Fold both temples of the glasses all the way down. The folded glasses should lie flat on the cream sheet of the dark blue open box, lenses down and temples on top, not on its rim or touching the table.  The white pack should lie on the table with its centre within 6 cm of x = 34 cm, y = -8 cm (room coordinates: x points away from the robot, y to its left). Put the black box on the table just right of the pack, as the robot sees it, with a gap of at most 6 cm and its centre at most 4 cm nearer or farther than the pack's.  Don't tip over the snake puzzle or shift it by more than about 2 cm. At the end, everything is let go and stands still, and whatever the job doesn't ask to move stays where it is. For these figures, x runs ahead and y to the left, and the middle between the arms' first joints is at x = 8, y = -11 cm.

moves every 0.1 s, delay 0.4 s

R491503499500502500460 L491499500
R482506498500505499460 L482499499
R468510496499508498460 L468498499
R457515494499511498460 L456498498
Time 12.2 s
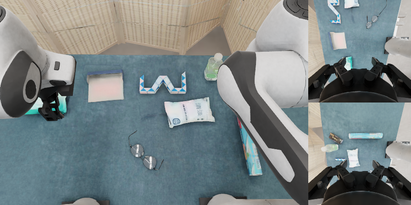C567 R561650318501600500503500400085e565564200 L435650313499600500503500400085e440566194

R455517493499511499460 L453497497
R454521493499511499460 L454498497
R454523493498512499468 L457498497
R453524494498513499484 L458498498
R465520496498510500495 L469499499
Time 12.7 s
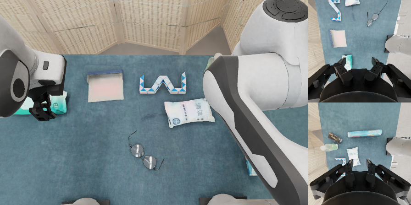C567 R553650317504600500497500400039e563564200 L428649313500600501504501400085e440566194

R464520497498510500500 L472500499
R462520496498511500500 L473501500498502502500
R455521496498512500500 L471502500497502502500
R463517497498509500499 L476503500497502501500
R460517497498510500499 L478503500497501501500
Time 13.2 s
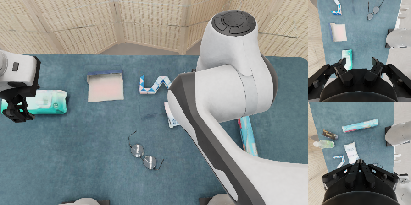C567 R539655315507600499485500401002e561564201 L416648312501600502505502400085e440567194

R458516498497511500499 L480503500497501501500
R452518498497513500499 L480502500497502502500
R461515499497510500499 L483502500498502502500
R458516499497510500499 L486502500498502502500
R456517498497511500499 L488503500498502502500
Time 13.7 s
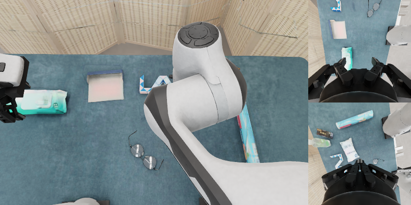C567 R526660312509600498473501404002e559562205 L409647312501600503505502400085e440566195

R450518497497512500499 L488503500498502501500
R460516497497509501499 L489503500498502501500
R458516497496510501499 L490503501
R457517497496511501499 L492503501
R451518497496513500499 L494502501
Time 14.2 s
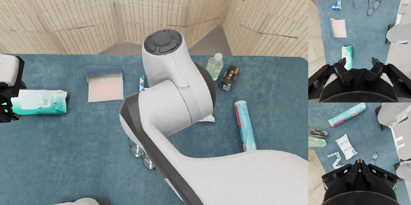C567 R512664311511599497461502408002e556560212 L406647312500600502504502400085e440566196

R460516498497510500499 L494502500
R459517498496510500499 L494502500
R459517500497511499499 L495502500
R455518501497512498499 L497501500
R465516503498509498499
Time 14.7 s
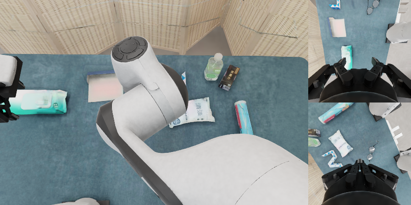C567 R498668308512599495451501413002e553559220 L405647312500600502504502400085e439565197

R465521503497508498499
R466527504498509498499
R466530504498510498499
R471539503498508499499
R478543503497505500499
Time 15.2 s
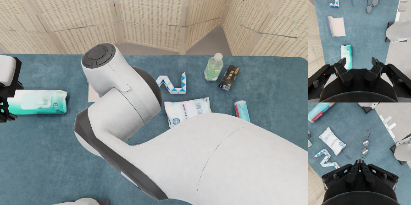C567 R484672305512599492441500419002e550558232 L404648312500600501503501400085e439565198

R485543503497503500499
R491539503497502500499
R493533503
R494527503
R496523503
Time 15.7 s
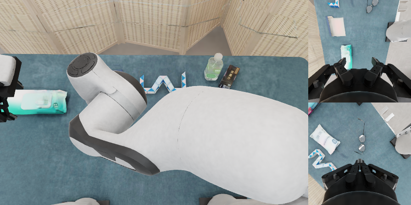C567 R475682305513599490434501425002e548559247 L404648312500600501503501400085e439565198

R496518503
R496516503
R497516502
R497516502
R497517502
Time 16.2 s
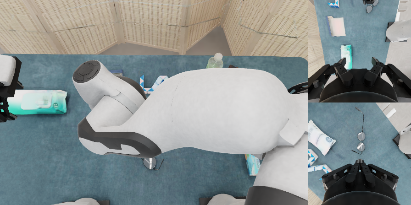C567 R474692305513598488433499425002e547562257 L404648312500600501503501400085e439565198

R497516501
R497515501
R498513501
R498511501
R498509502
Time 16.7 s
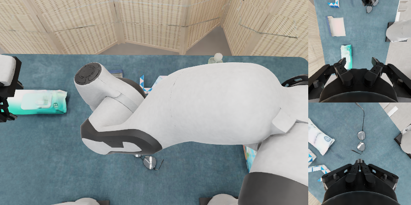C567 R473695305513598488433499425002e546563260 L404648312500600501503501400085e439565198

R498508502
R498508502
R498508501
R498506500
R498503501
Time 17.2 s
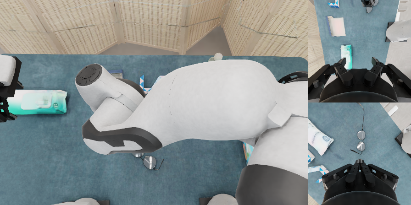C567 R473696305513598488433499425002e546563262 L404648312500600501503501400085e439565198

R498500501
R499498502
R500497501
R501498500
R502498499
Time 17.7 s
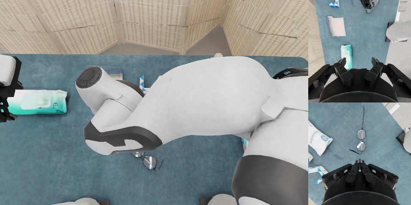C567 R473699305513598488433499426002e546564264 L404648312499600501503501400085e439565198

R502499499
R502499499
R502499499
R502499499
R502499499
R502499499
R502499499
R502499499
R502499499
R502499499
R502499499
R502499500
R507501493
R512503486
R519506478501501500499
R524508473
R525510471
R526512471501502502499
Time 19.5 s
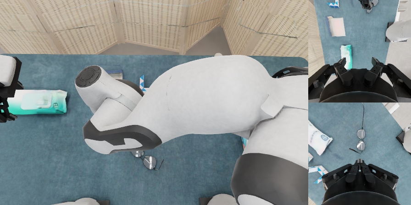C567 R473699305513598487433500426002e546564264 L404648312500600501503501400085e440565198

R525515473501501503499
R523519475501501503499
R519523478500500504499
R516524481500501504499
R509518487500501503499
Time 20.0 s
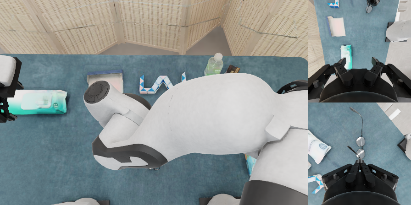C567 R481703296516598488433502426002e546562258 L404647312500600501503501400085e440565198

R506518490500501503499
R502518493500501503499
R501519493500501503499
R499517494499501503499
R497518494499501503499
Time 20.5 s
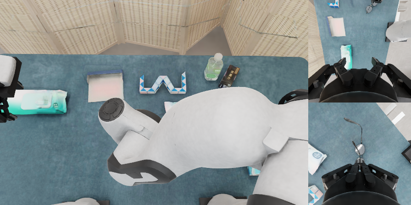C567 R488710289515598488433502426002e546561256 L404647312500600501503501400085e440565198

R496517495498501503499
R495518495498501503499
R495517495498501503499
R494516495498501503499e492507515
R494515496498501503499e491507513
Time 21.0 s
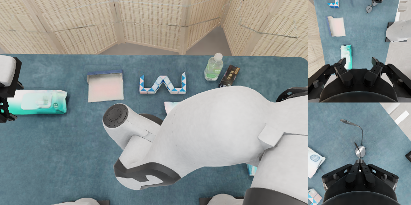C567 R490713288516598490433503426002e546562257 L404647312500600501503501400085e440565198

R493514496499501503499
R493513496499501503499
R493511496498502503499
R495510497498502503499
R495510498498501503499
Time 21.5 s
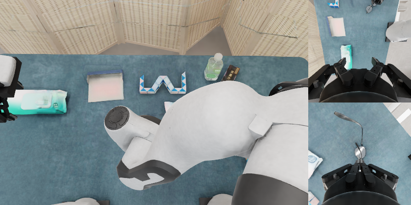C567 R490716287516598490433503426002e545563260 L404647312500600501503501400085e440565198

R495509499498501503499
R495509499499501503499
R496508499499501502499
R497506499
R498503499
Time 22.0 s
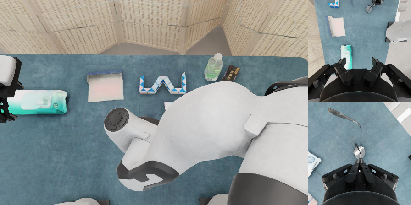C567 R490717286515598489433502426002e544563261 L404647312500600501503501400085e440565198

R498503499
R498493499
R498483499
R501462497
R504442496499500500499
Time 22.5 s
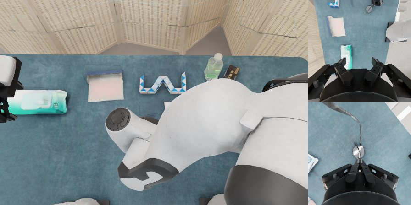C567 R489719286514598489432501426002e543564262 L404647312500600501503501400085e440565198

R516424493500498498499
R527414491501498496499
R526432492503497496499
R532436484502498496499
R536441474500498497499
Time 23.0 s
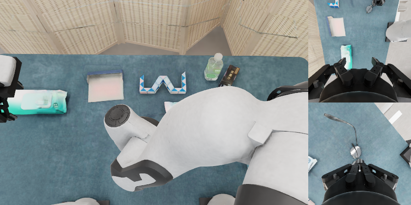C567 R487713284511598484431496428002e545562255 L404647312500600501503501400085e440565198

R543455466497498497499
R545467463497498498499
R546479461497498498499
R535488469
R528506474
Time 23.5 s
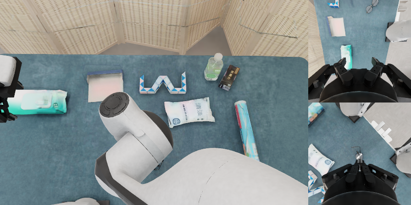C567 R496690281518597484431500428002e554558225 L404647312500600501503501400085e440565198

R522521477498499501499
R518525480497499501499
R506530490500499504499
R494531498502499507499
R481525506505498510499
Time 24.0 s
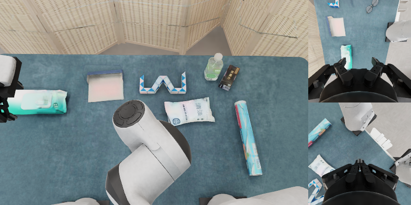C567 R508685273523596482432502427002e562561209 L404647312500600501503501400085e440565198

R474518511506498512499
R470514514507498513499
R469513515508499513499
R471517513507499512499
R474521512506499510499
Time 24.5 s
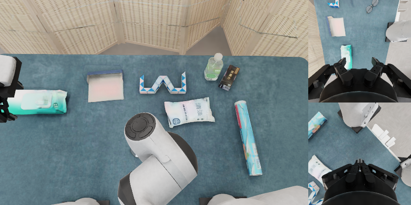C567 R509694273518598487431503427002e561560211 L404647312500600501503501400085e440565198

R477526511503499507499e473496538
R479529511501500505499e469497549
R482531511499501503499
R480531512498501502499
R480531510497501501499
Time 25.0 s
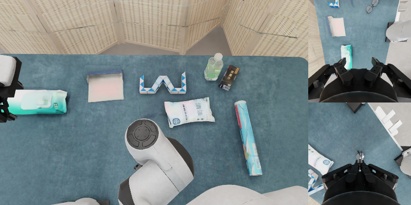C567 R498699280504600500433502426002e556559219 L404647312499600501503501400085e440565198

R480531508496502502499
R482528505495502502499
R485524503495502503499
R490518503496502502499
R493512504
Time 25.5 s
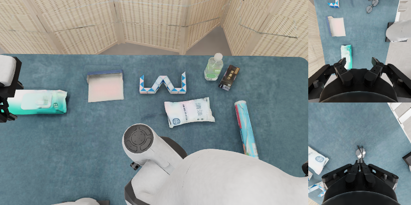C567 R493710284502600504433505425002e548558237 L404647312499600501503501400085e440565198

R495507503
R495503503e491502501
R500500500500500500499
hold
R501499499
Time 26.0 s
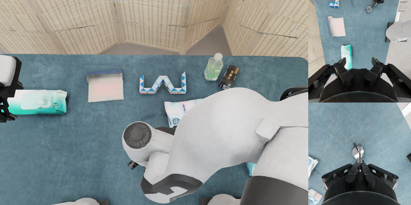C567 R490718285499600500432499427002e547562259 L404647312499600501503501400085e440565198

R503498500
R503497499
R503496499
R503496499
R504496499
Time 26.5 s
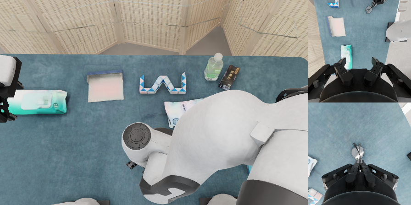C567 R489718285499600500431499427002e546562258 L404647312499600501503501400085e440565198

R504497500
R505497500500499499540
R505497500500499499540
R505497500501499499540
R506497500501499499539
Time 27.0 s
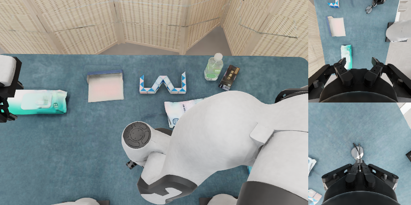C567 R489718285498600499431498428002e546562258 L404647312499600501503501400085e440565198

R506497502501499499526
R505496503501499499513
R504496504
R504496504
R503497503
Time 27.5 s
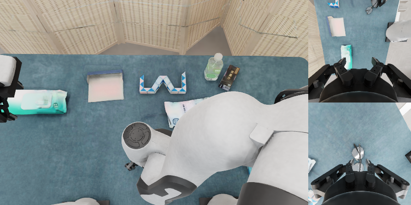C567 R489718284498600499432498427047e546562258 L404647312499600501503501400085e440565198

R503498501
hold
hold
hold
R499493500500500500460
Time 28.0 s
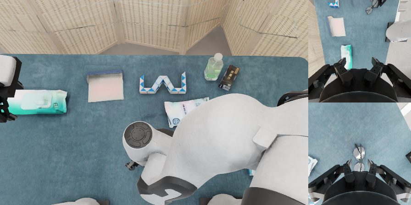C567 R490717285498600500432499427054e546562256 L404647312499600501503501400085e440565198

R499486500500500500460
R495481506500503500460
R492478512502505499462
R491483515502506499478
R489489514501505499487
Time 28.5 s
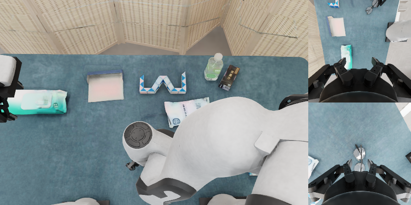C567 R490717284499600499432498427046e546561254 L404647312499600501503501400085e440565198

R487495512500505500500
R486499510499506500500
R487501509499505500540
R487502508499504500540
R488503507498504500540
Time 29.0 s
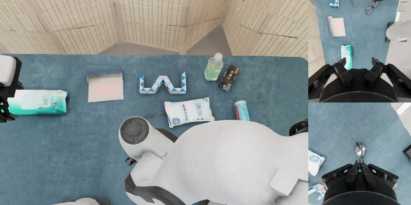C567 R489711287500600501429501430002e547559246 L404647312499600501503501400085e440565198

R488504507498503500539
R489505505498503500526
R489505504497502501513
R489506503497502501500
R489506502497502501500
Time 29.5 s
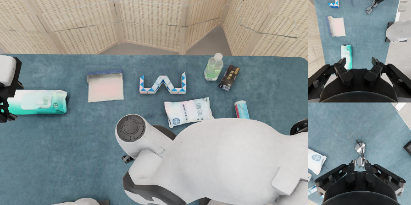C567 R488710289501600502426502433028e547559246 L404647312499600501503501400085e440565198

R490506502497501501500
R493507499497500500500
R496506497
R498504497
R500501497
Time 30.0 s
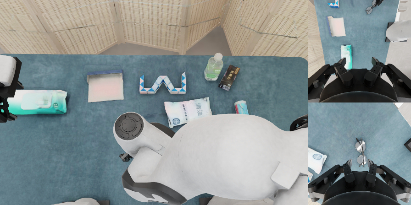C567 R487709291501600502425502434054e547559248 L404647312499600501503501400085e440565198

R501498499
R502497500
R502497500
R502497500
R502497500
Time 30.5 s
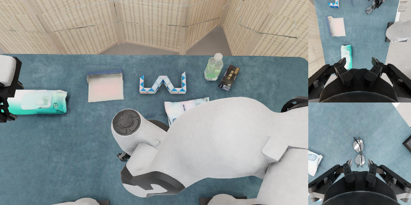C567 R485712290500600499424499435054e547561253 L404647312499600501503501400085e440565198

R502497500
R502497500
R502497500
R502497500
R502498500
R502500499
R502501499
R502502498
R502502499
hold
